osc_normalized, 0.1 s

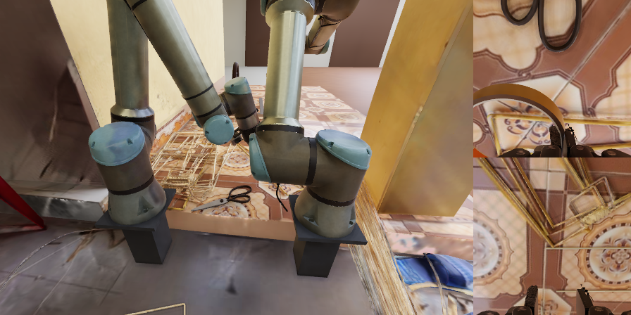R 781 -196 309, 33 0 -95, 1 100 0, 35. L 274 -102 134, 19 -31 -93, 86 51 1, 5. Camera -411 -57 531, 87 7 -50, 8 -100 0

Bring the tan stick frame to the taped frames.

[0.062, 0.126, -0.093, -0.001, 0.009, 0.000, 0.20, 0.084, 0.090, 0.106, -0.008, -0.001, 0.075, 1.00]
